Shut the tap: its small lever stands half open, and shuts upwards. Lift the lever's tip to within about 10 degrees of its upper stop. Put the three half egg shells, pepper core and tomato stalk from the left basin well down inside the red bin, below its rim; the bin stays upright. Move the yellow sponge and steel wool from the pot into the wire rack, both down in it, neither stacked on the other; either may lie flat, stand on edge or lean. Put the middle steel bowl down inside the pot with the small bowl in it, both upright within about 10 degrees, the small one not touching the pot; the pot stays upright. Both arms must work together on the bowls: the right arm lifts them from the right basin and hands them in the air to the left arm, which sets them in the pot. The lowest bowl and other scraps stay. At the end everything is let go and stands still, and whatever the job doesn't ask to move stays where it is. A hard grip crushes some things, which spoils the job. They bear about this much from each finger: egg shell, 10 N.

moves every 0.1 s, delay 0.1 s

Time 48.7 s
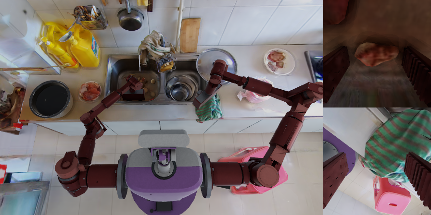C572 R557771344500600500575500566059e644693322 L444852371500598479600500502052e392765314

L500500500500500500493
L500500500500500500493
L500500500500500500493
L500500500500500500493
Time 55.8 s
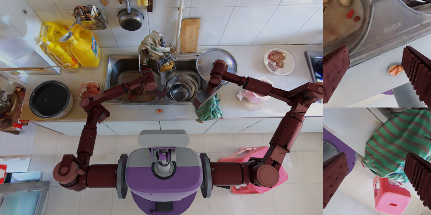C572 R557771344500600500575500566059e644693322 L486790363513599497591487462054e399743328

L493536547506504488500e481522488
L485540551508503489500e480523486
L476543553511503491500e479523484
L467546554512504493500e479523483
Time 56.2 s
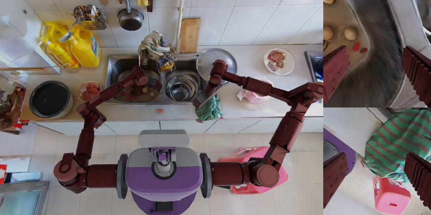C572 R557771344500600500575500566059e644693322 L482806385529595507585477453054e391752322

L460547551513504496500e480522482
L454546546514503498500e480520482
L450544541514503500500e481518482
L448540534513504503500e484516483
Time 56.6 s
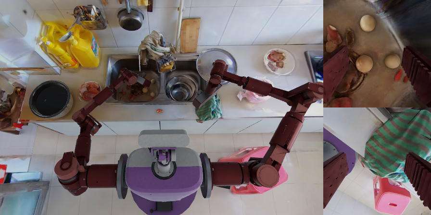C572 R557771344500600500575500566059e644693322 L464825406536590524580484443054e383761315

L452535526511504504500e487513485
L459529519509503503500e489510487
L469521513506502503500e492507491
L482512507503500502500e496504495
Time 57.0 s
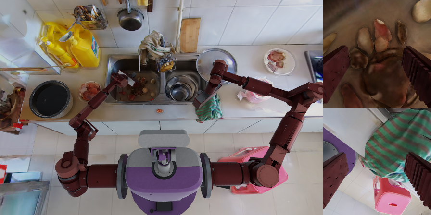C572 R557771344500600500575500566059e644693322 L444839417533587537578497437054e377766309

L493504503e498502498
hold
hold
hold
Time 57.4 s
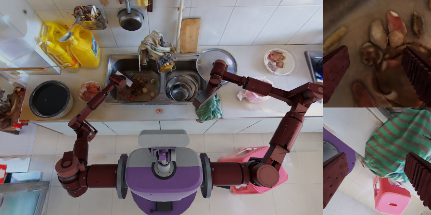C572 R557771344500600500575500566059e643693323 L441841418532587538578499437054e376767308

hold
R494502503500499500500e493502505
R476509509500494499500e476507516
R453517514500488499500e454513528
R433524513500484499500e436520533
R419529508500481499500e422525532
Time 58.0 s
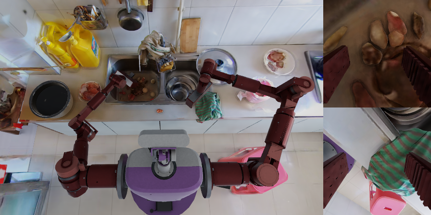C572 R543776348502600500566499575059e630697329 L441841418532587538578499437054e376767308

R410531498499479500500e415529524
R410530489499480501500e416529515
R418526481499483501500e424526505
R435519479499487501500e439521499
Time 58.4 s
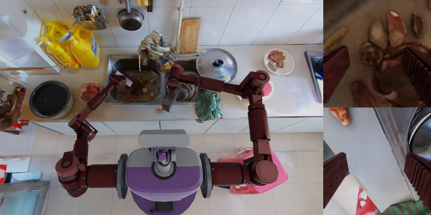C572 R506789347501600500542499591059e597708338 L441841418532587538578499437054e376767308

R461511485500492501500e463513498
R485504494500497500500e486504499
R497500498
hold
